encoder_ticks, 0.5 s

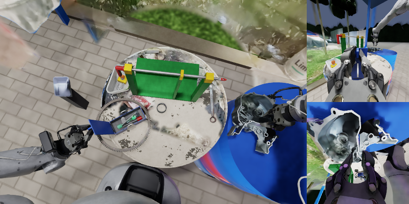R joints 45 -68 -94 -68 134 52 31, 475 -394 125, -5 7 -100, -99 -14 4, 26. L joints 70 -15 -6 -105 45 9 88, 250 233 182, 62 -62 49, -71 -70 1, 6. Camera 233 -4 805, 27 8 -96, 28 -96 0
2558,1272,984,1269,3575,2645,2395,26,2844,1880,1979,854,2558,2149,3047,6

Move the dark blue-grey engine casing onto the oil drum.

2552,1242,938,1271,3595,2623,2427,25,2844,1880,1979,854,2558,2149,3047,0
